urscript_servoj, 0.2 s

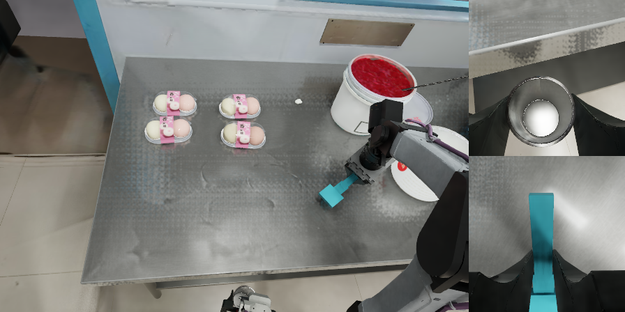R joints -15 104 73 -39 15 40, 367 -431 75, 26 -35 -90, -84 -54 -4, 19. L joints -95 134 67 5 -70 -60, 109 -118 -34, 92 -25 -30, -27 -96 0, 59. Camera 15 -6 698, 56 -14 -82, -8 -99 11
servoj([-0.2621, 1.8137, 1.2801, -0.6745, 0.2667, 0.6979]) # right
rq_move(198) # right
servoj([-1.6649, 2.3331, 1.1663, 0.0944, -1.2218, -1.0467]) # left
rq_move(82) # left

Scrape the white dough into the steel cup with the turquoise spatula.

servoj([-0.1991, 1.7903, 1.3859, -0.6121, 0.3395, 0.6875]) # right
rq_move(255) # right
servoj([-1.6656, 2.3325, 1.1557, 0.1145, -1.2247, -1.0339]) # left
rq_move(138) # left
